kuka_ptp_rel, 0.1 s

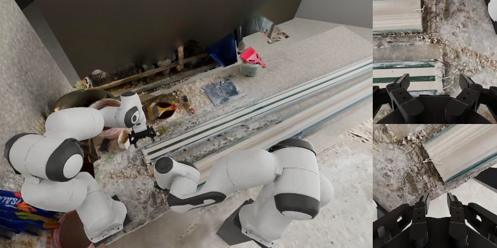R joints 15 -5 10 -146 2 142 31, 99 69 165, 0 1 -100, 0 -100 -1, 32. L joints 1 -9 33 -146 -9 123 99, 346 222 175, -31 -12 -94, -41 91 2, 85. Camera -185 -21 1215, 54 1 -84, 2 -100 0

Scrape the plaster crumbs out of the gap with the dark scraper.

R: PTP_REL {A1 0.37, A2 2.11, A3 0.33, A4 1.34, A5 -0.89, A6 0.73, A7 -0.62}
R: GRIP(31.7)
L: PTP_REL {A1 0.23, A2 1.75, A3 0.44, A4 0.79, A5 -1.29, A6 0.02, A7 2.21}
